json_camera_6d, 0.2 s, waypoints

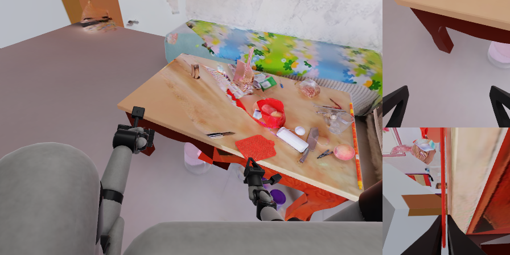R 266 146 849, 5 -71 70, -3 70 72, 6. L -220 29 780, -12 -4 99, 98 17 13, 89. Base. Camera 715, 1 -70 -72
{"right": {"position": [0.266, 0.146, 0.849], "rotation": [0.998, 0.055, -0.016, -0.027, 0.698, 0.716], "gripper": 0.006}, "left": {"position": [-0.220, 0.029, 0.780], "rotation": [0.176, -0.984, -0.015, 0.977, 0.172, 0.128], "gripper": 0.089}, "base": [0.000, 0.000, 0.000]}

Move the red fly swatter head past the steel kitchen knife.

{"right": {"position": [0.263, 0.146, 0.851], "rotation": [0.999, 0.049, -0.015, -0.024, 0.704, 0.710], "gripper": 0.000}, "left": {"position": [-0.220, 0.030, 0.780], "rotation": [0.176, -0.984, -0.016, 0.977, 0.172, 0.127], "gripper": 0.089}, "base": [0.000, 0.000, 0.000]}
